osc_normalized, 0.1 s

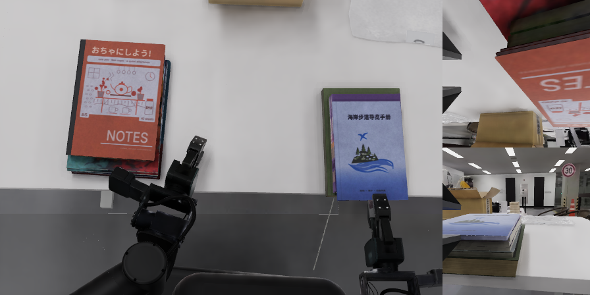R 291 -269 76, 98 10 -18, -17 -2 -98, 29. L 377 102 52, 84 -23 -49, 48 -13 87, 31. Camera 138 31 1152, 22 2 -98, 9 -100 0

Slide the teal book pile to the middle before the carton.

[0.016, 0.000, -0.001, 0.000, 0.000, 0.000, 0.44, 0.000, 0.000, 0.000, 0.000, 0.000, 0.000, 0.40]
